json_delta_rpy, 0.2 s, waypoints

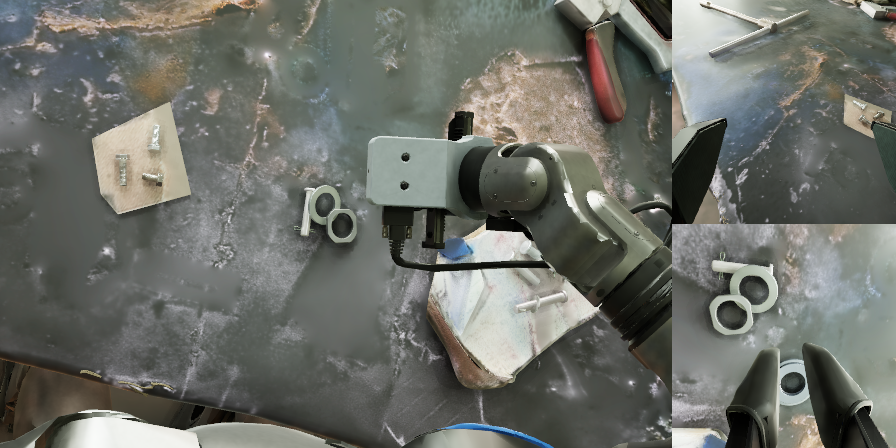R 270 -29 59, 3 32 -95, 95 30 12, 14. L 162 341 136, 83 -48 -28, -49 -87 4, 82. Camera 72 245 705, 21 -34 -92, 27 -88 39

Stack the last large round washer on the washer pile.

{"right": {"position": {"x": -9.7, "y": 11.7, "z": -2.8}, "rotation": {"roll": 1.4, "pitch": -0.7, "yaw": -6.1}}, "left": {"position": {"x": 0.0, "y": -0.1, "z": 0.0}, "rotation": {"roll": 0.0, "pitch": -0.1, "yaw": -0.1}}}
